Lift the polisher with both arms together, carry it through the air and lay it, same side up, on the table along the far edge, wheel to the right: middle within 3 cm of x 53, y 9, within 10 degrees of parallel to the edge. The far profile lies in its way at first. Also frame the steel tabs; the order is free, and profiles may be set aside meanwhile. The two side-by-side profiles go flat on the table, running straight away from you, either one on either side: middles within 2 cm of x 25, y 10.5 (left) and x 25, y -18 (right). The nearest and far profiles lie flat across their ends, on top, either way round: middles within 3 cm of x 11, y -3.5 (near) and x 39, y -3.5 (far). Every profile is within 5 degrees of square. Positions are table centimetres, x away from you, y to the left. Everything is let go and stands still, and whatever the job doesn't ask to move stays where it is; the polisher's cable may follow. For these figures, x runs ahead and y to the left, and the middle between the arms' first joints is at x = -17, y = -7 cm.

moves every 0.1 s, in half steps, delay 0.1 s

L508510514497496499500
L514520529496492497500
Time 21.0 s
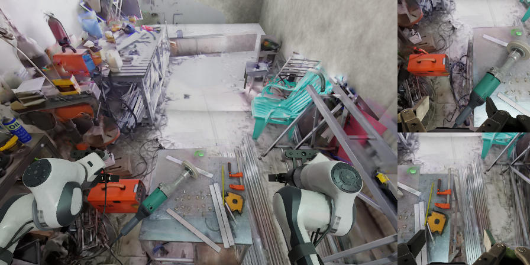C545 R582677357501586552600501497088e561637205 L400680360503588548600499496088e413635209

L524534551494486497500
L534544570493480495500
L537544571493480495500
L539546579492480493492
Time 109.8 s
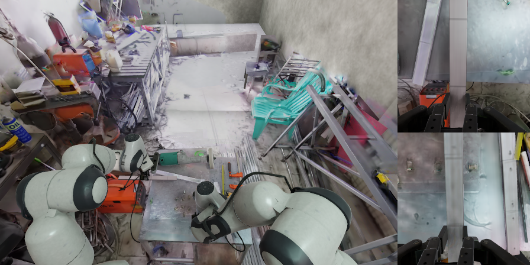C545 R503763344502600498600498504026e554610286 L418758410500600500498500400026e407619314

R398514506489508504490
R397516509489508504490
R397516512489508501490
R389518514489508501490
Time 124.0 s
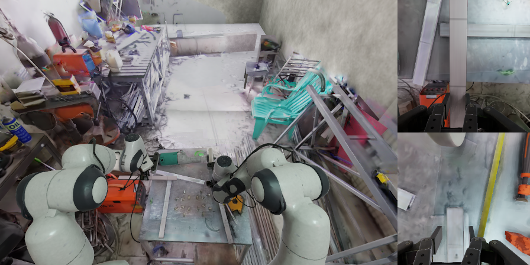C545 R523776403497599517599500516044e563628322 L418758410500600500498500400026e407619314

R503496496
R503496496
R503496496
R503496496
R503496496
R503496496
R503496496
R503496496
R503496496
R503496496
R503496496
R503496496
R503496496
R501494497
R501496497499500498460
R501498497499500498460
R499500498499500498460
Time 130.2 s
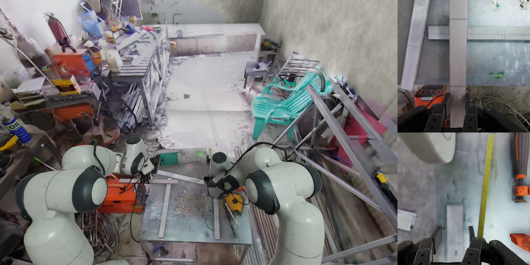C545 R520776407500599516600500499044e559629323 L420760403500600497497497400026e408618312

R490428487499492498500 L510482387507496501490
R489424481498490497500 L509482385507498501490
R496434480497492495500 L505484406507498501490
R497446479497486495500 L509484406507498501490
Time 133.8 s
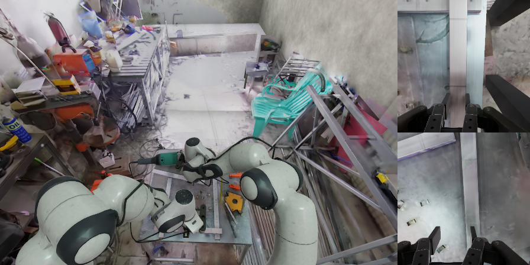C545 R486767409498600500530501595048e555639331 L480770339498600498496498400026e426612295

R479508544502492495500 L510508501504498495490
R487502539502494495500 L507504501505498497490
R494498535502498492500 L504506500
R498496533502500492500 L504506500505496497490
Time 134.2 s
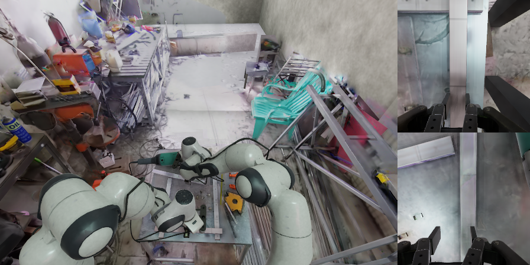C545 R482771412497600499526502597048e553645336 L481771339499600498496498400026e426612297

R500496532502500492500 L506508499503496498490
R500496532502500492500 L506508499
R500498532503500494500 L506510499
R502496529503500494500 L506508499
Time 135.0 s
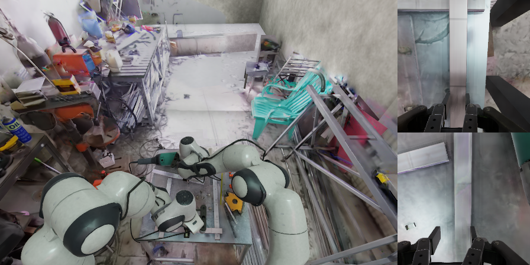C545 R479774415497600498525503597048e551650338 L481772340499600498497498400026e427613299

R511484519503500494500 L503504496
R507486517503502494500 L497502495
R503492510 L494502494
L494500497
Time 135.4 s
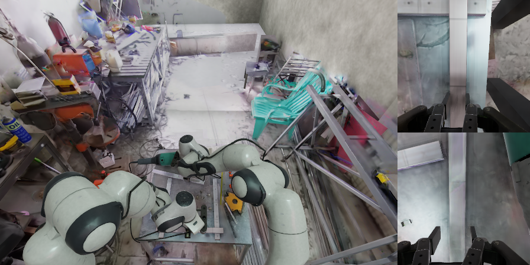C545 R480772418500600499524501597048e550650338 L482773340500600499498499400026e427613300

L494498497
R498502497 L496498500
L496496500
L497496502
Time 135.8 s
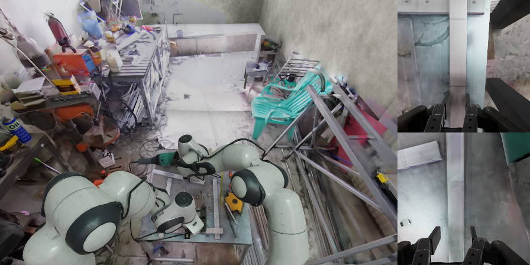C545 R480772418501600500525500597048e550650338 L482773339501600499498499400026e427613300

L497496502
L497496502
L497496502
L497496502
L497496502
L497496502
L497496502
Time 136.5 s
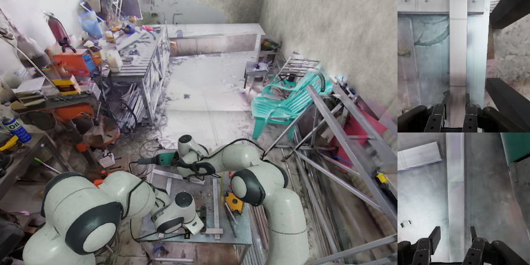C545 R480772418501600500526500597048e550650338 L482773339501600499498499400026e427613299

L499496503
hold
hold
hold
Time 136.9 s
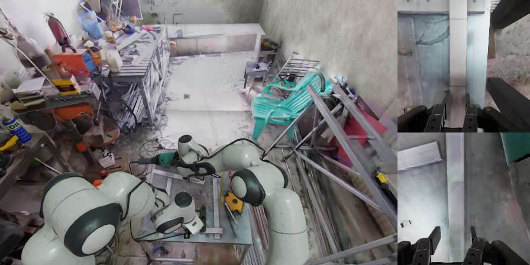C545 R480772418501600500526500597048e550650338 L482772339500600500498500400026e427613299

hold
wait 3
R505508497 L501502497498500501518
R507514496 L501502497498500501518
R508520498 L499502498498500501518
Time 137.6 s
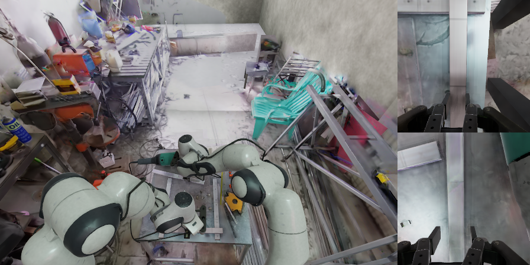C545 R481772418501600500526500597048e550650338 L482772339501600500498500400029e427613298

R504522500 L499502498498500501511
R501522502 L499478498
R498522505 L499454498
R497518506 L488428502
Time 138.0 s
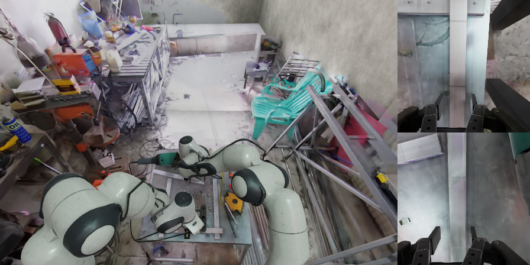C545 R482774416501600499525501597048e551650338 L482772339501600499499499400044e427612297

R498516508 L474408510505502504500
R499512510 L463400511507502505500
R499510510 L443404513507498505500
R499510510 L433412515507494505500
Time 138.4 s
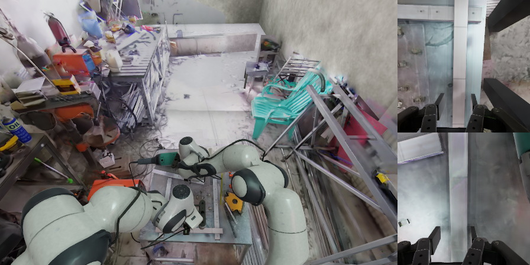C545 R481775416501600498525501597048e551651338 L481761340502600497499497400044e426609282

R499508510 L427418513505492504500
R498508508 L448440509503494501500
R498506505 L445448508502494499500
R497504504 L442452507499494498500
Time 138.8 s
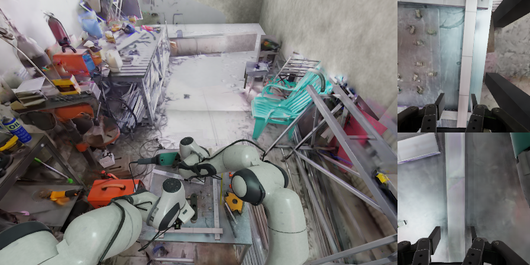C545 R482776417500600499526501597048e551651339 L470750343499600500504500400044e424608263

L430450509499492498500
L447458507498494497500
R497498502 L445454508500494496500
R499498503 L440452508501492497500
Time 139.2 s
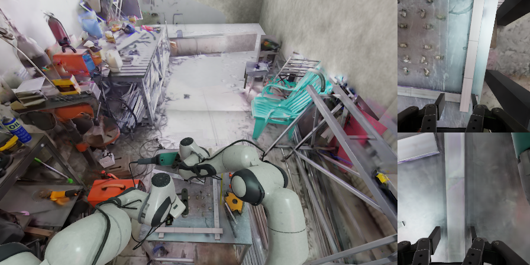C545 R481777417500600500526500597048e550652339 L460745345499600500509500400044e422609255

R499496503 L430446509499492498500
R502496503 L443454509499494498500
L436452513499494498500
L430452514500494500500
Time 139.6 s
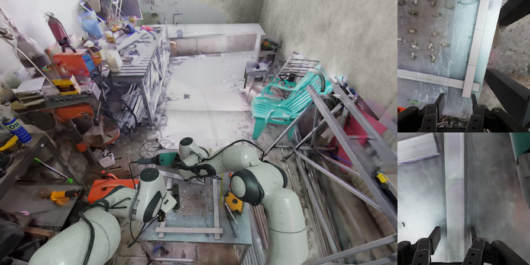C545 R481776417500600500526500597048e550652339 L452739347500600500515500401044e420611248

L422450516500494500500
L432456513
L436460513501496502500
L444464510
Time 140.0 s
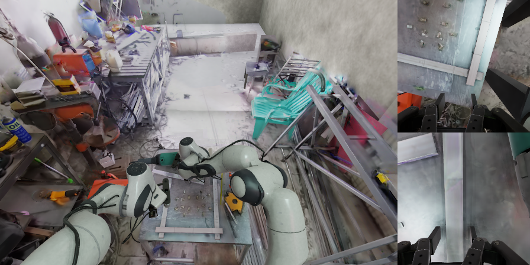C545 R481776418500600500526500597048e550652339 L442733349501600500520500402044e419612243

L448466509499498503500
L452468508
L458470507499500503500
L467474507
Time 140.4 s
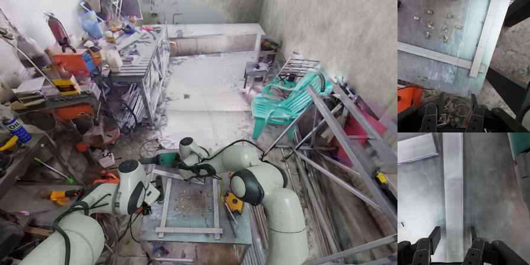C545 R481776418500600500526500597048e550652339 L436730350501600500523500403044e420613240

L474476507499500503500
L474476507
L474476507
L473476508
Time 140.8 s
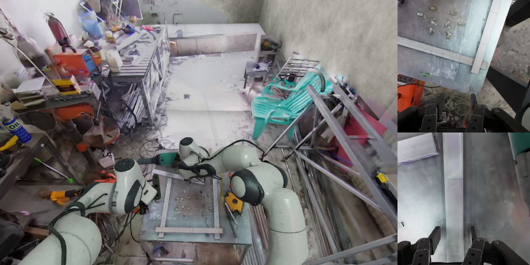C545 R481776418501600500526500597048e550652339 L433728351501600501524500403044e420614239

L473474508498502501500
L477476508e504500500
L483478507e505500502
L488480507
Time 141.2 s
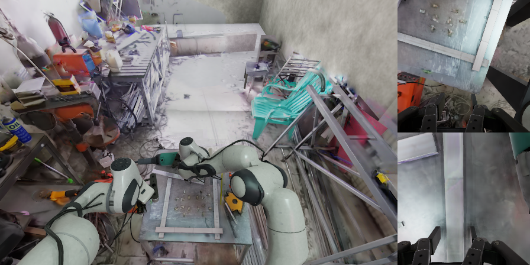C545 R481776417501600500526500597048e550652339 L431727351501600501525500403044e420614238

L494482506
L497484506
L497484506
L497486506
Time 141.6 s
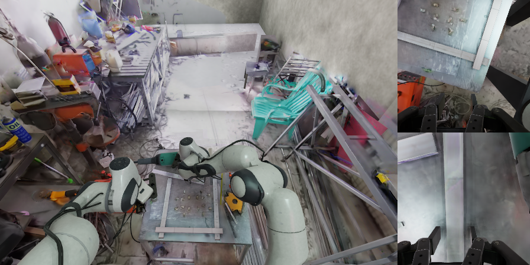C545 R481776417501600500526500597048e550652339 L430727351501600500525500403044e421614238

L496490505
L495496503
hold
hold
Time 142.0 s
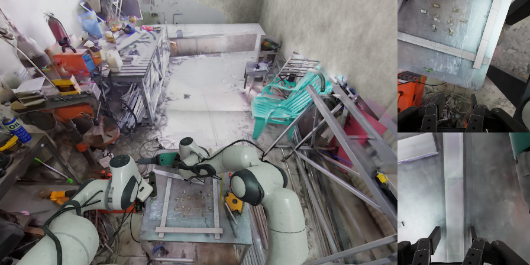C545 R481776417501600500526500597048e550652339 L430725352500600500524500403044e421614238

hold
hold
hold
hold
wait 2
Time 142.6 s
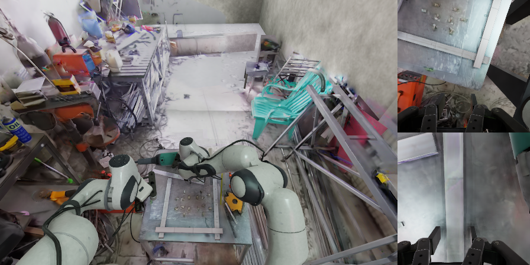C545 R481776417501600500526500597048e550652339 L429725352500600500524500403044e421614238

L502504499
R499500498500500500460 L502504499
R499500498500500500460 L502504499
R499500498500500500460 L502504499
R500500500500500500466 L502504499
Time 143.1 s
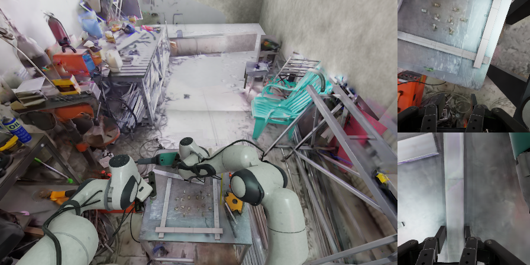C545 R481776417501600500526500597030e550652339 L429725352500600500524500403044e421614238

R500500500500500500473
R500500500500500500473
R500500500500500500473
hold
